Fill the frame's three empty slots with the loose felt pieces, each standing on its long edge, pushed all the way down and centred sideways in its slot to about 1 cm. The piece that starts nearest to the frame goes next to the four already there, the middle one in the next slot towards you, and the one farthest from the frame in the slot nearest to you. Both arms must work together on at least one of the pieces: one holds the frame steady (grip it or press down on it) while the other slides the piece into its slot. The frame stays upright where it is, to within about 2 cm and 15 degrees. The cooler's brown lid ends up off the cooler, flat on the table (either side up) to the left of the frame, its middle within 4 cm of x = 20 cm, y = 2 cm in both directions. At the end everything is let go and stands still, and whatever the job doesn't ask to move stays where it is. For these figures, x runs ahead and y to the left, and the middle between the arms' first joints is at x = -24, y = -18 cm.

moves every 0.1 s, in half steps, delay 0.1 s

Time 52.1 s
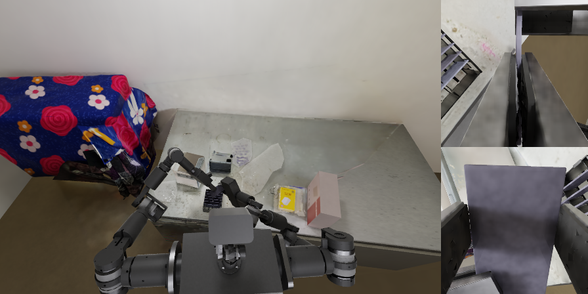C552 R504757387454566559540575448046e585752328 L494755382564571472546435440001e411720350

hold
R502470468500500500514
R503438437500500500514
R502458458500500500505e481480518
R500488490e502488517
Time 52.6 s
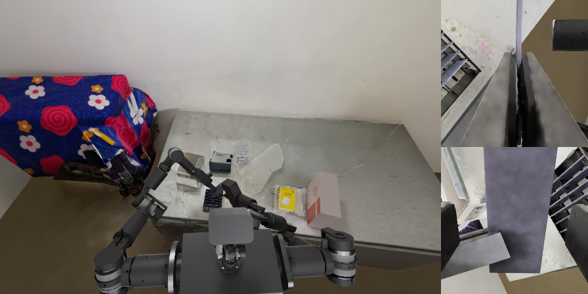C552 R505750380454566559540575448059e583751328 L494755382564571471546434440001e411720350

hold
hold
hold
L497510498505504504500e501504498
L489538491518516509500e502516494
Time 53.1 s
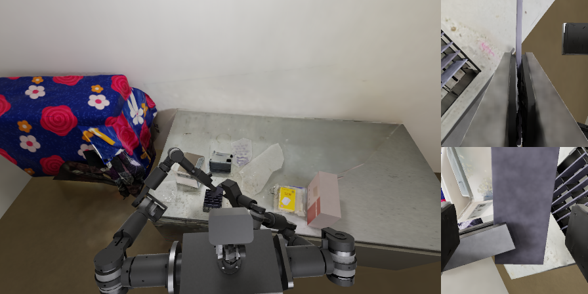C552 R505750380454566560540575447059e583750330 L494756383564572472546436439001e411722349

L478570486535532514500e503534487
L472592481545544517500e503548480
L470594477551552519500e502554474
L471586478554558519500e504556472
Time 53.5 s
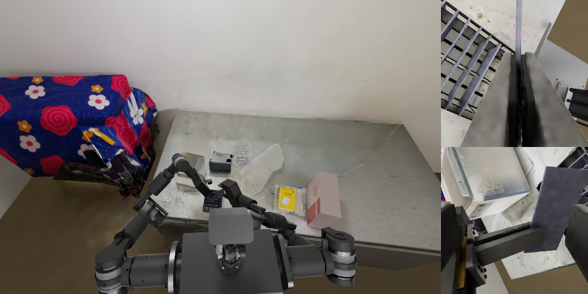C552 R505750380454566560540575447059e583750330 L489773379547586481528465411001e411729346

L476572479551558516500e506554469
L485554481542552515500e505546471
L492536484533540510500e506534476
L497520490519524505500e502522484
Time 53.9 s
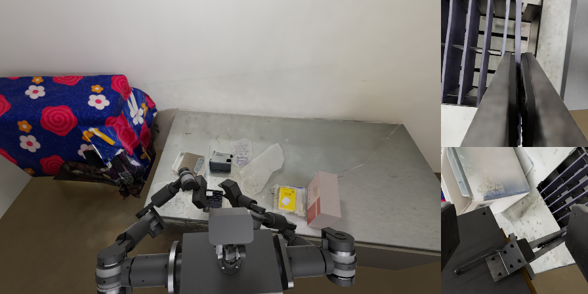C552 R505750380454566560540575447059e583750330 L485784375533594495493497400001e412738341

L498508496506508502500e502508494
hold
hold
hold
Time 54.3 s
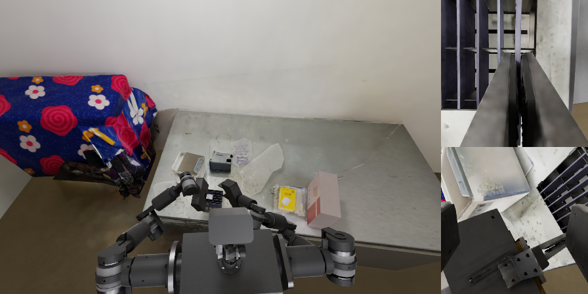C552 R505750380454566560540575447059e583750330 L484786375531595496489500401001e412740340

hold
L500502500
L498504499
L497504500
L497504500
L499504502
L500504500
L500504500
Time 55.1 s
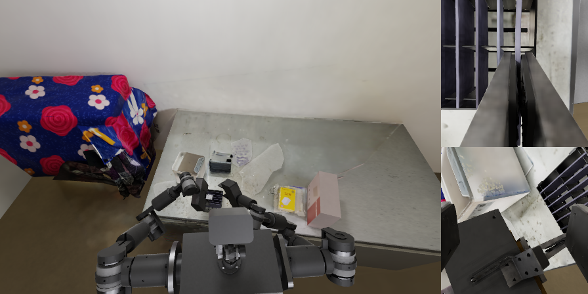C552 R505750380454566560540575447059e583750330 L484786375531595497489500401001e412740339

L500506500
L500506500
L500506500
hold
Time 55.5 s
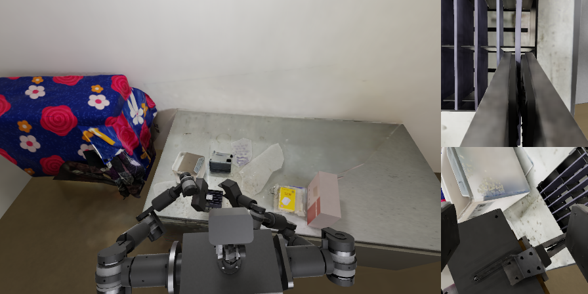C552 R505750380454566560540575447059e583750330 L484787375531595497489500401001e412741339

L500504500
L500504500
L500506500
L500506500
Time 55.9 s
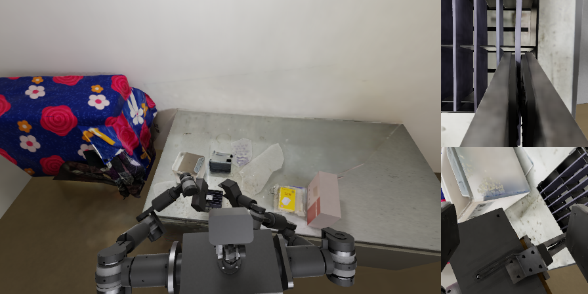C552 R505750380454566560540575447059e583750330 L484788375531595497489500401001e412741339

L498506499
hold
hold
hold
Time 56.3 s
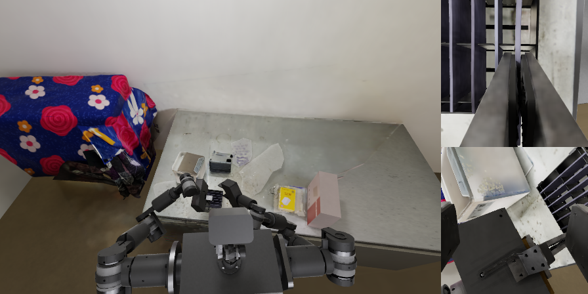C552 R505750380454566560540575447059e583750330 L484789375531595496489500401001e411742338

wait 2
L502518501e498506496
L500550500e497518485
L498558499e496522482
L498532499e497512490
L500506500
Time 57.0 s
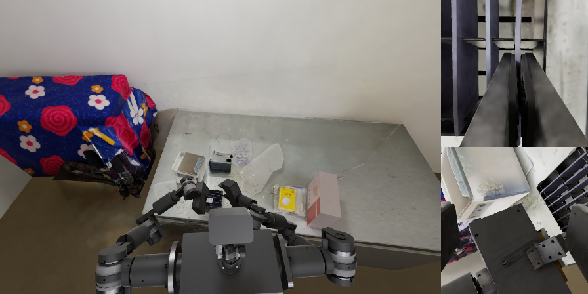C552 R505750380454566560540575447059e583750330 L484798375531595496489500401001e411744336

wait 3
L500502500
L500504500
L500504500
hold
L500504500
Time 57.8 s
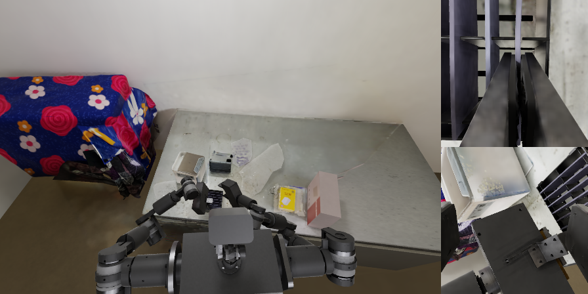C552 R505750380454566560540575447059e583750330 L484798375531595497489500401001e411745336

L500506500e509510492
L500506500e509510492
hold
L500500500
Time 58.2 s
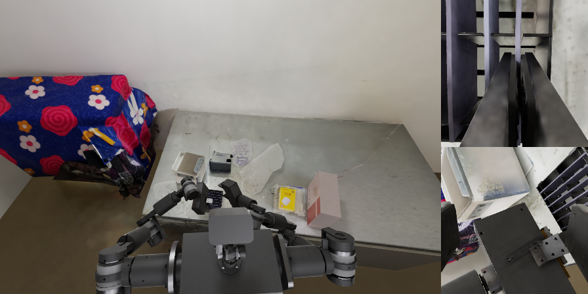C552 R505750380454566560540575447059e583750330 L484799375531595497489500401001e412746335

hold
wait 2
L500470500500500500514
L500440500500500500508
L500460500
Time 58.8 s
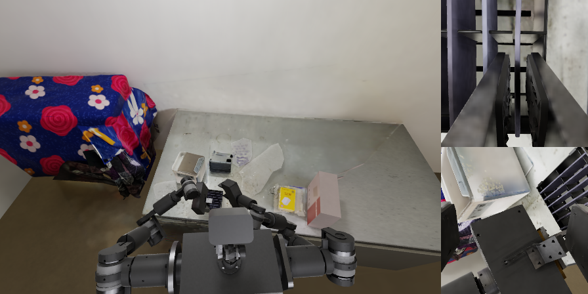C552 R505750380454566560540575447059e583750330 L483795375530595496489500401009e412745336

L500490500
hold
hold
hold
L467468513493486492540
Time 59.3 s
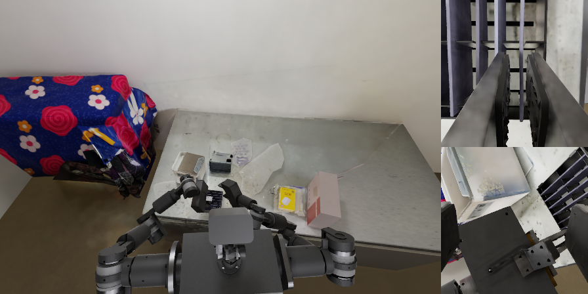C552 R505750380454566560540575447059e583750330 L484792375531595497489501401008e412743337

L436434524485472486540
L423424531484468485521
L424422530485468483500
L424422530485468483500
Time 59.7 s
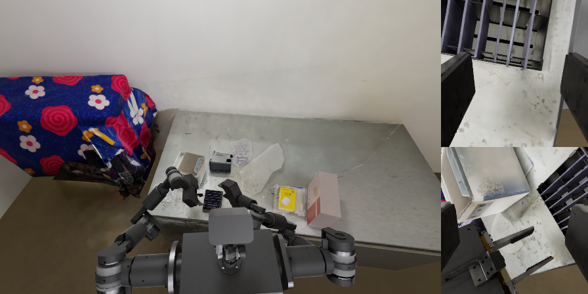C552 R505750380454566560540575447059e583750330 L470777380542590494511489401050e403741338

L423422531487470485500
L423422531487468485500
L424422530484468485500
L426422531484470485500
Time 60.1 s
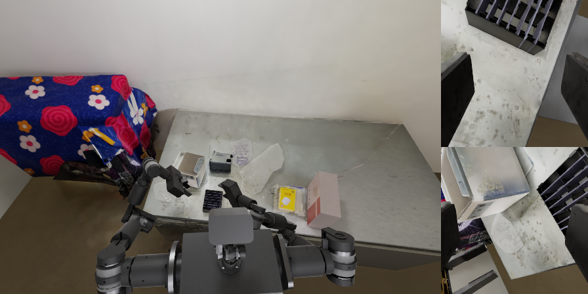C552 R505750380454566560540575447059e583750330 L454761386554584496531475408050e394736339

L426422531485468483500
L455454519493482490500
L488488506
hold
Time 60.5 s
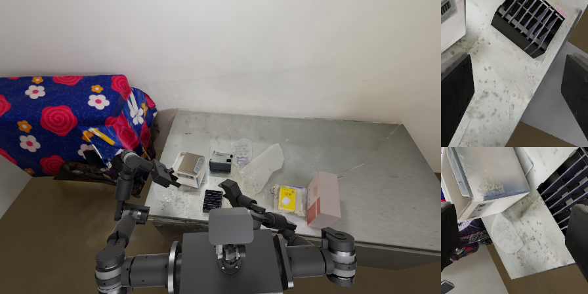C552 R505750380454566560540575447059e583750330 L443750391560580499542467415050e389731340

hold
hold
L502500507497496498500e499498502
L502500527489484491500e493494502
L501502554481468483500e486488502
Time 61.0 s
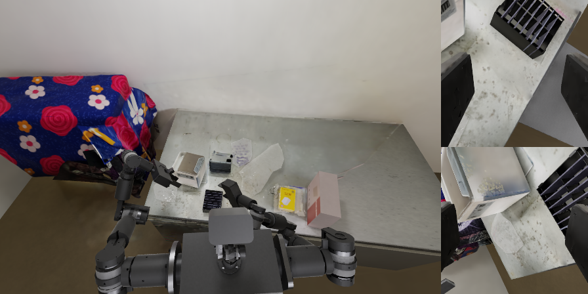C552 R505750380454566560540575447059e583750330 L444751393563578499545463419050e388730340

L497502579476454476500e482484501
L485506597472444471500e477482500
L470508608470440470500e477480500
L454512609472438471500e479478501
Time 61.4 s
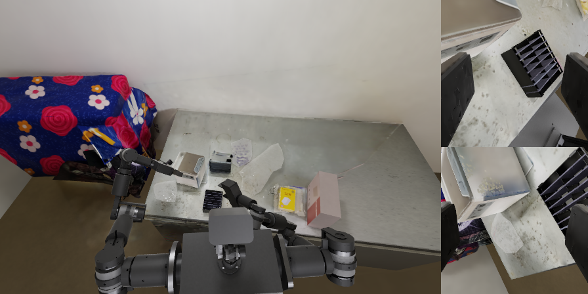C552 R505750380454566560540575447059e583750330 L442753412575565511561438451050e385727341

L447514598474444475500e480480500
L450516575480456480500e484482501
L465508546489472489500e488492499
L487502517495488496500e496498499
